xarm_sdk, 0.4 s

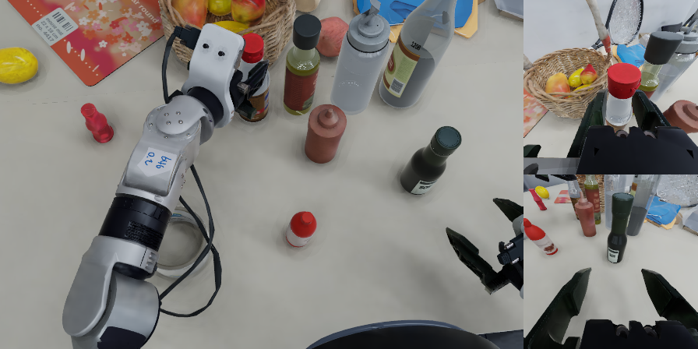R 245 -221 81, 83 35 -43, 39 -92 0, 69. L 476 23 130, 75 -58 -32, -60 -80 1, 30. Camera 99 58 668, 37 -4 -93, -12 -99 0
right.set_servo_cartesian([244.6, -221.0, 81.2, -179.8, -64.4, 22.6])
right.set_gripper_position(721)
left.set_servo_cartesian([476.2, 23.1, 129.7, 177.8, -71.1, -35.2])
left.set_gripper_position(310)

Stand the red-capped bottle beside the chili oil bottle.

right.set_gripper_position(728)
left.set_servo_cartesian([474.1, 18.2, 127.8, 178.7, -70.4, -37.4])
left.set_gripper_position(201)
